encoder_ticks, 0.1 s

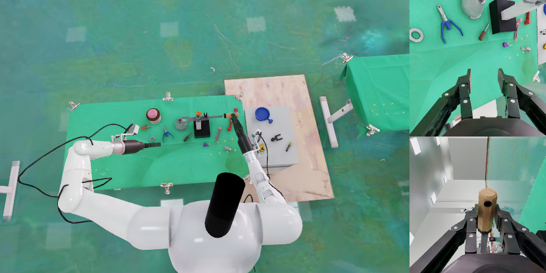R joints 35 -76 -26 25 8 -60 12, 556 -155 206, 95 30 -1, -1 0 -100, 26. L joints -72 26 51 -58 65 74 -68, 394 289 218, 26 -55 -80, -10 -83 54, 43. Camera 55 30 1415, 30 -1 -95, -3 -100 0
2443,1186,1750,2328,2136,1366,2183,26,1226,2338,2630,1387,2791,2888,1280,43

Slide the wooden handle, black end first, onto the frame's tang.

2439,1180,1751,2337,2136,1374,2175,0,1226,2338,2630,1387,2791,2888,1280,42
